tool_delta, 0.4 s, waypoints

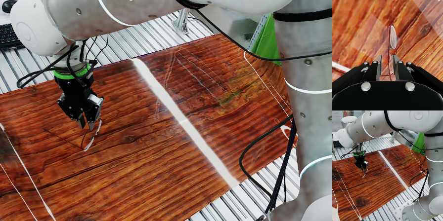R -60 730 642, 27 96 -7, 93 -28 -25, 21. Camera 790, 15 69 70, 98 -22 0

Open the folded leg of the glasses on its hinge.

R500502517500500500499
